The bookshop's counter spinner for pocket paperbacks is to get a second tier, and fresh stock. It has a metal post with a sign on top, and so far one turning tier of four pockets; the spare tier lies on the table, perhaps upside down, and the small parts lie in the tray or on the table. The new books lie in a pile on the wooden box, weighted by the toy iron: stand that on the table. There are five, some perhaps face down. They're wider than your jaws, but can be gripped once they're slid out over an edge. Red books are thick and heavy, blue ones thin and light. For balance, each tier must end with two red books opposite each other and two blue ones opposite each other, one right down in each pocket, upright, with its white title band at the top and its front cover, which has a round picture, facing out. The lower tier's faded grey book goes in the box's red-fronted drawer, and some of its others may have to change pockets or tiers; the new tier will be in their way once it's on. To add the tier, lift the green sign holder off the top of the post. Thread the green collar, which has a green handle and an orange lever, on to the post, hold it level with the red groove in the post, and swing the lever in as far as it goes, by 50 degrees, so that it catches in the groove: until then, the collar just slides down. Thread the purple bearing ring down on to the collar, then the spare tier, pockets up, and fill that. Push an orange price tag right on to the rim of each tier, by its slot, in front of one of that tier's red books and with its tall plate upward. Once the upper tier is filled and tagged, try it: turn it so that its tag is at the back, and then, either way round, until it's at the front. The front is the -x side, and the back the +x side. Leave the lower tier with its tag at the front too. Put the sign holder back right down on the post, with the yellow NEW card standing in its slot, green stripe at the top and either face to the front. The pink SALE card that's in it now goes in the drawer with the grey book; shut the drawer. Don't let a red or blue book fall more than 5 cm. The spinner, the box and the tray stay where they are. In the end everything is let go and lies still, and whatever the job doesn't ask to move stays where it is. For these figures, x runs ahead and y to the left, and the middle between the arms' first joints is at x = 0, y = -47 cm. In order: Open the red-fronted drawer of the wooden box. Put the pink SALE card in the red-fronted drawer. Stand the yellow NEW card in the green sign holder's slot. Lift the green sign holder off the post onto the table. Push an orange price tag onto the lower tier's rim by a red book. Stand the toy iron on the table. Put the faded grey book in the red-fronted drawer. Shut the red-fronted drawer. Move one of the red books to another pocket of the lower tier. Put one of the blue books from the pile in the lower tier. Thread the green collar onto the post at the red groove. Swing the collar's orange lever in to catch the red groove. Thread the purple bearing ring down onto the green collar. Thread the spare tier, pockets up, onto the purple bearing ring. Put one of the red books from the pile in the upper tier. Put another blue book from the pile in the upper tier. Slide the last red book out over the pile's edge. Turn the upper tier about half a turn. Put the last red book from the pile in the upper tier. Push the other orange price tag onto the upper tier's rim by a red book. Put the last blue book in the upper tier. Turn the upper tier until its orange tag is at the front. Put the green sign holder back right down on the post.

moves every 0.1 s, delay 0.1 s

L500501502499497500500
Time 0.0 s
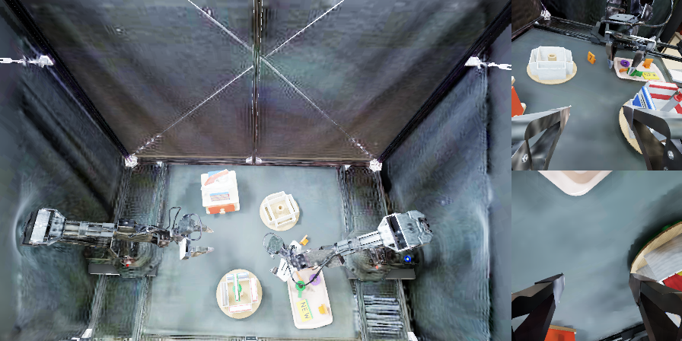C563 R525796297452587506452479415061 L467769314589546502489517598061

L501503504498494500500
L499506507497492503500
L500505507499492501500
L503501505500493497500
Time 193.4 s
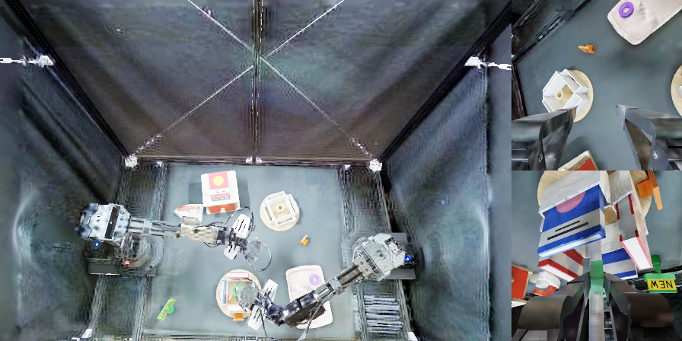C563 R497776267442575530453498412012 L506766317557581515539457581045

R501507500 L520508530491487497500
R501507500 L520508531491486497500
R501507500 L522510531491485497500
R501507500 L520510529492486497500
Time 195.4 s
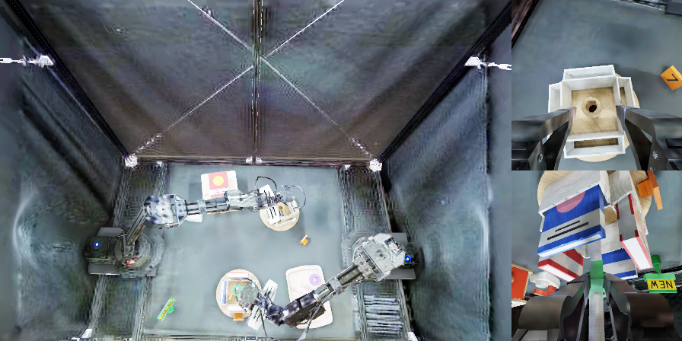C563 R497776267442575530453498412012 L533792353553583519473496596045

R502507500 L503500509498496497500
R501507500 L503501509498496498500
R501507501 L503500508498496498500
R501507501 L502497507499497498500
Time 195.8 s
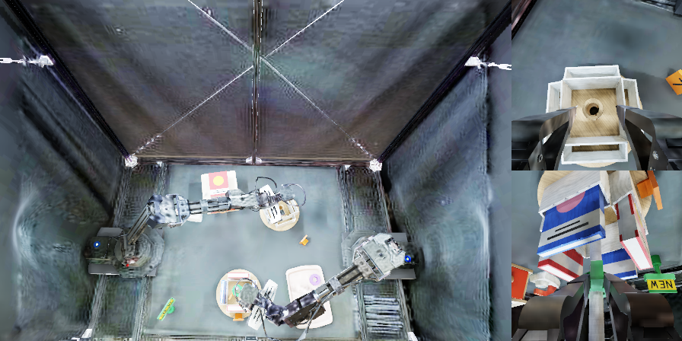C563 R497776267442575530453498412012 L534795355553583519469498595045

R502507500 L501495505
R501507500 L501493505
R501507500 L500493505
R502507500 L500493504
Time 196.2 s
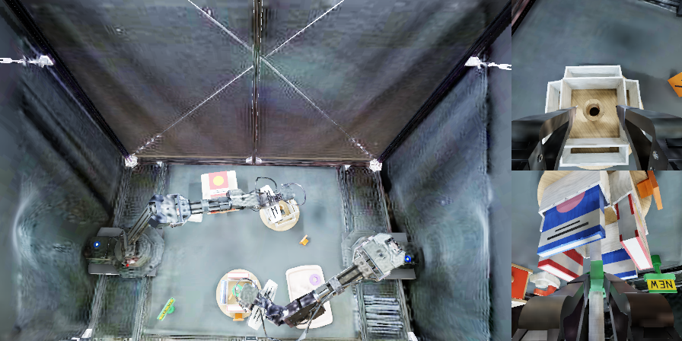C563 R497776267442575530453498412012 L535796355553583519467499594045

R502507500 L500492504
R502507500 L500493504
R501507501 L500494503
R502507500 L500494502
R502507500 L500495501
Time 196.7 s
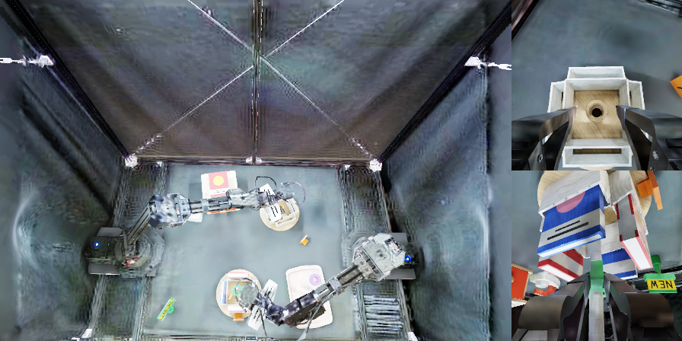C563 R497776267442575530453498412012 L534796356553583519466499594045

R502507500 L501495500
R501507501 L500496500
R502507500 L500497500
R502507501 L500498500
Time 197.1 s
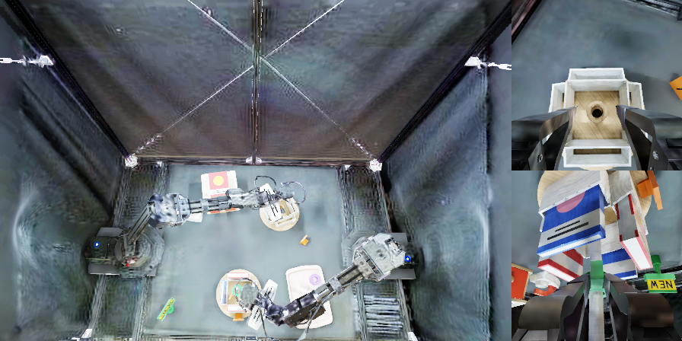C563 R497776267442575530453498412012 L535795356553582520466499594045

R502507500
R501507501
R501507501500500499517
R501507501500500500517
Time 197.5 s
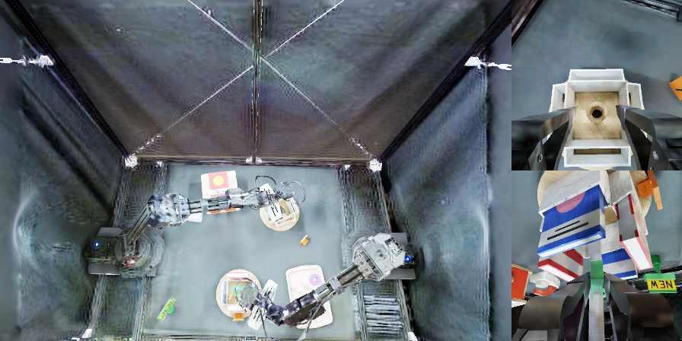C563 R497776267442575530453498412013 L535794356554582520466499594045

R502507500500500499513
R502504500
R501502500
hold
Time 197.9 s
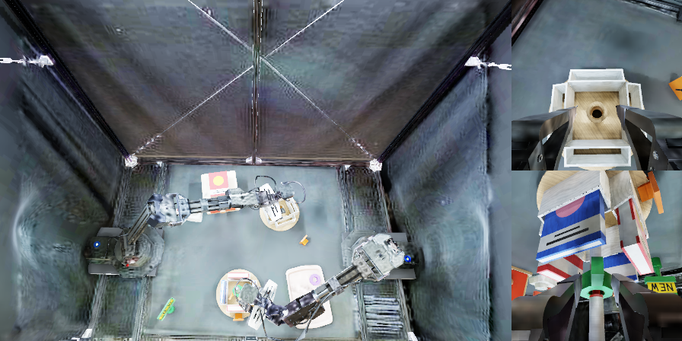C563 R498778267442576530453498412027 L535794356554582520466499594045

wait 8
R507489496
R515479492
R515462492
R512449491499497501500
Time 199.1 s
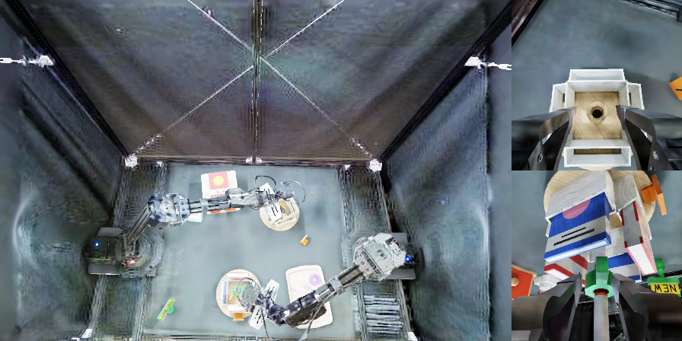C563 R500776267444577531452500412027 L535794356554582520466499594045

R518452497499494502500
R527461503498493503500
R534473505498492502500
R537488506499491501530
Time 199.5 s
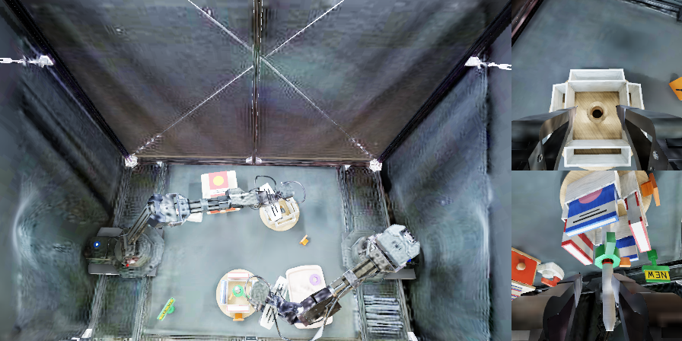C563 R508763268442576528457500410027 L535794356554582520466499594045

R538500507499491500530
R539507506499490500517
R529506504499493500500
R528509504499493500500
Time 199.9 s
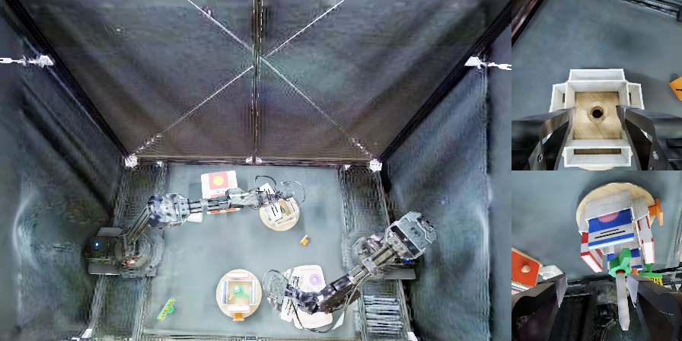C563 R520763271440577522466500406056 L535794356554582520466499594045

R531514505500492500500
R535516506500491500500
R525512503500493500500
R525514503500493500500
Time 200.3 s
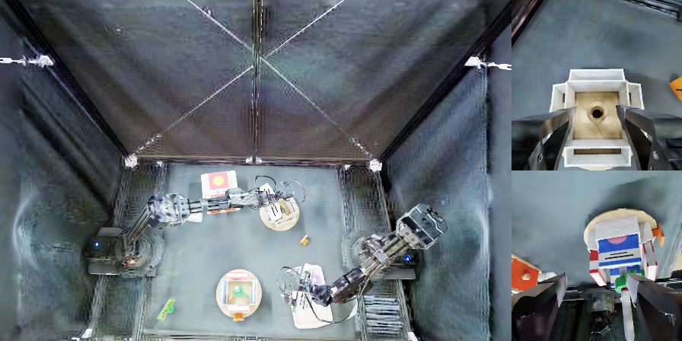C563 R531768274439577517474500404056 L535794356554582520466499594045

R529518505500492500500
R534522506500492500500
R524517503500494500500
R523518503500493499500
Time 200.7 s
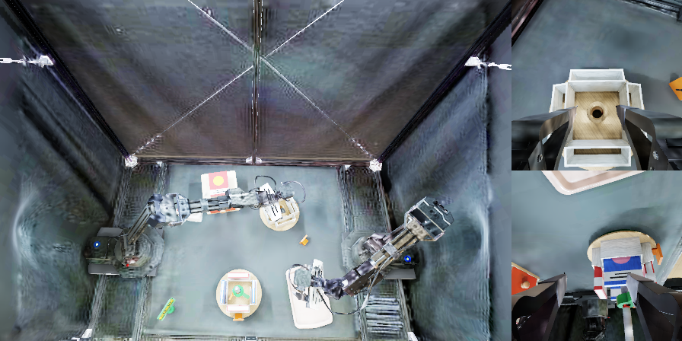C563 R541774277438577512481500402056 L535794356554582520466499594045

R527522505500492499500
R531526506500491499500
R523520503500494499500
R522522503500494499500
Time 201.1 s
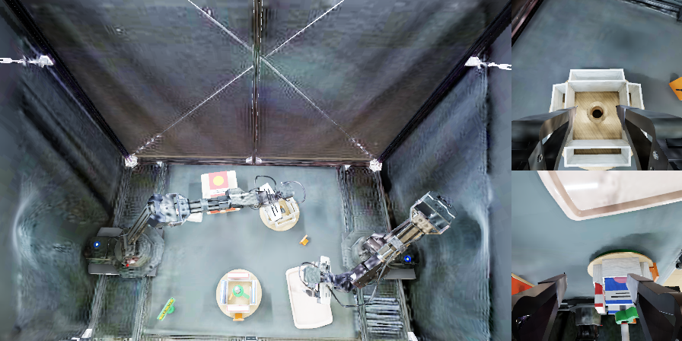C563 R550780280437578507489500401056 L535794356554582520466499594045

R525527504500493499500
R529531506500491499500
R522524503501493499500
R518525502501493499500
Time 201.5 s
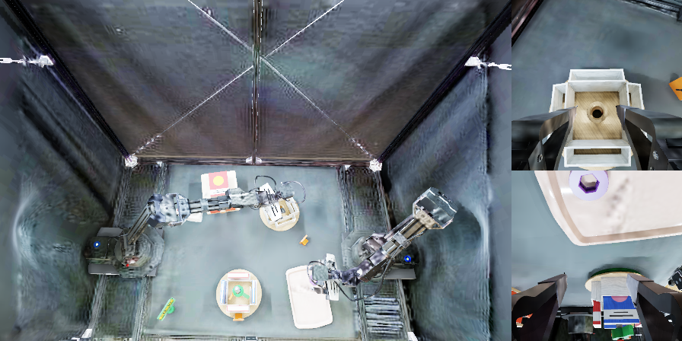C563 R558788282437578502497499400056 L535794356554582520466499594045

R516528502501493499500
R516528503501493498500
R514525502502494498500
R512521502502495498500
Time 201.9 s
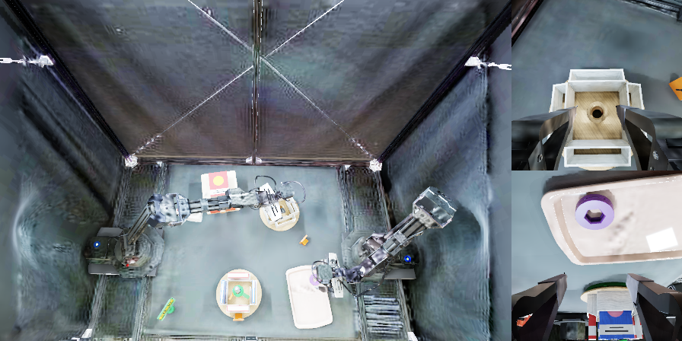C563 R563796283437577497503498400056 L535794356554582520466499594045

R509518501502495498500
R507516501502496498500
R505516501502497498500
R505515501502497498500
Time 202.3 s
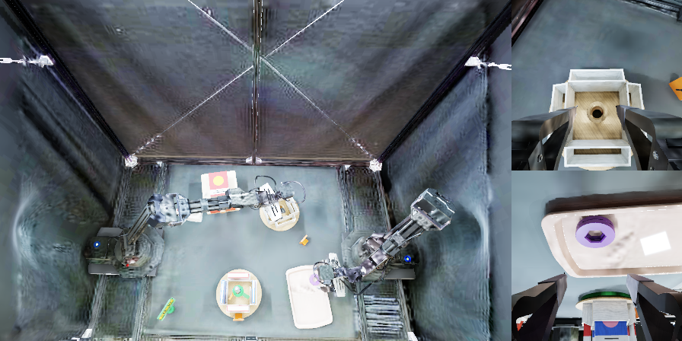C563 R565801283437577494508498400056 L535794356554582520466499594045

R504514502502497498500
R505514503502498498500
R504513503
R504509503
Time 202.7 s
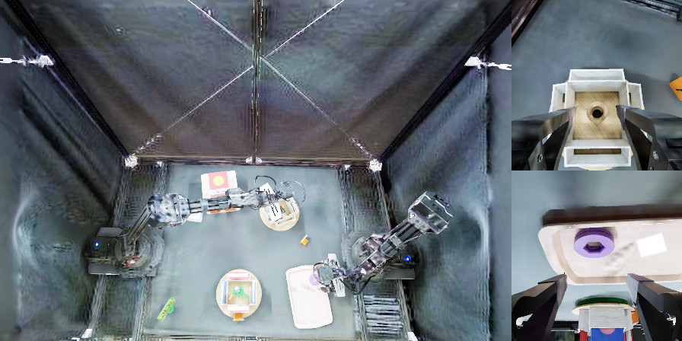C563 R566804283437578492510498401056 L535794356554582520466499594045

R504507502
R503505503
R503506503
R503506503
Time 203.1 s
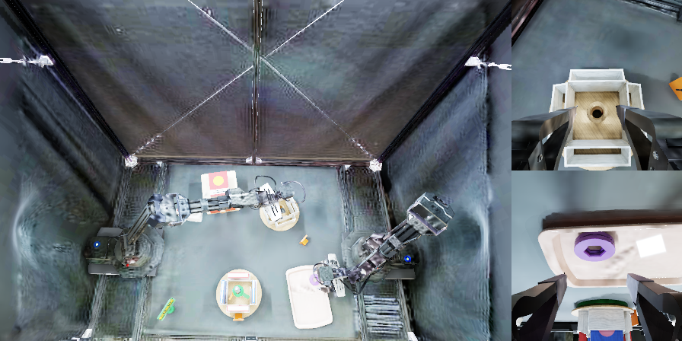C563 R566804283437578492511499401056 L535794356554582520466499594045

R503505502
R503504502
R501502502
hold
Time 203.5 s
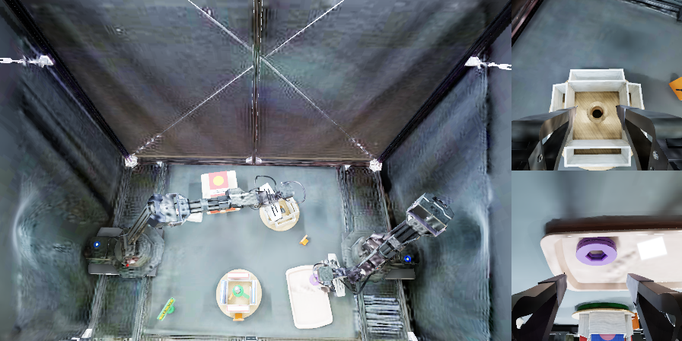C563 R566806283438579493511500401056 L535794356554582520466499594045

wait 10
R500504500
R500508499
R500510499
R500510499
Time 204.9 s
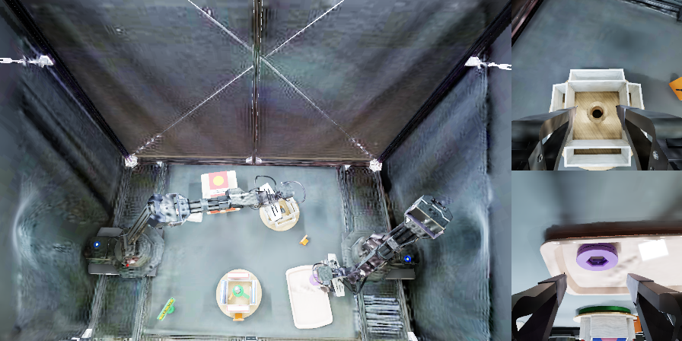C563 R566808283439579494509499400056 L535794356554582520466499594045

R500509499
R499506499
R499505499
R499506499
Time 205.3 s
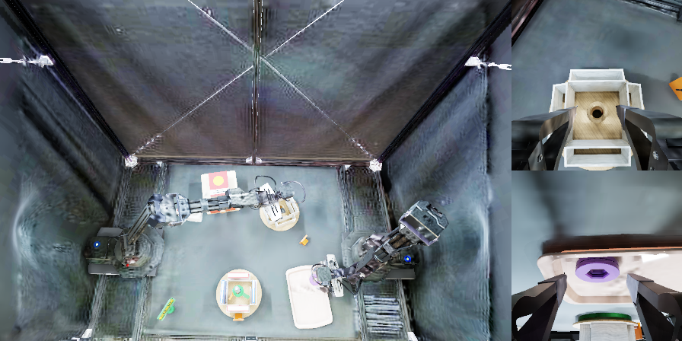C563 R567811283439579494510500400056 L535794356554582520466499594045

R500506500
R500503500
hold
hold
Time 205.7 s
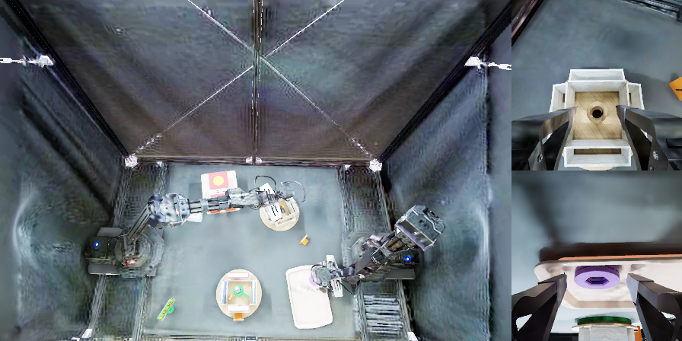C563 R566813283439579494510500401056 L535794356554582520466499594045

hold
R500499500500500501460
R500499499500499501460
R500499499500499501460
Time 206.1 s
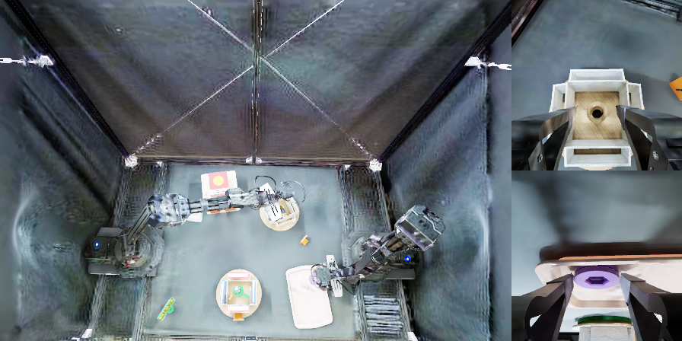C563 R566813284439579494510500401044 L535794356554582520466499594045

R500499499499500501460
R499499499499500501460
hold
hold
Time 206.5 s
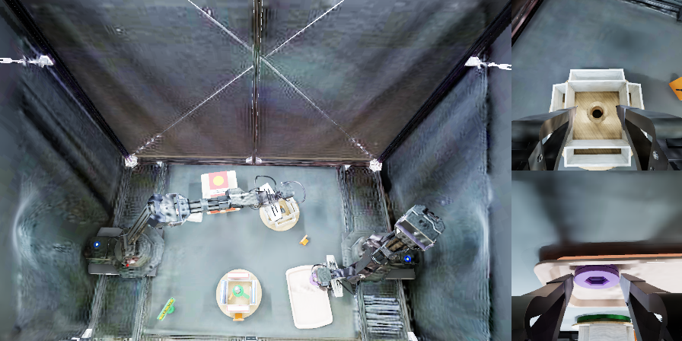C563 R566812283438578493511500401044 L535794356554582520466499594045

hold
hold
hold
hold
